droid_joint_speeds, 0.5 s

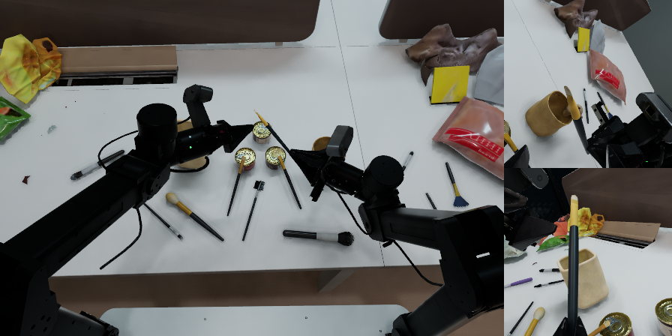R joints 13 98 34 67 -48 17, 365 -86 174, 48 88 4, 84 -45 -30, 5. L joints -24 92 61 13 35 -38, 390 22 232, 46 -85 -26, -46 -48 75, 46. Camera -10 7 849, 45 0 -89, -1 -100 0

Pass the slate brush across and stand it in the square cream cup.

[-0.01, 0.26, 0.13, 0.39, -0.22, 0.20, 1.00, -0.05, 0.10, 0.06, 0.06, -0.06, -0.03, 0.64]
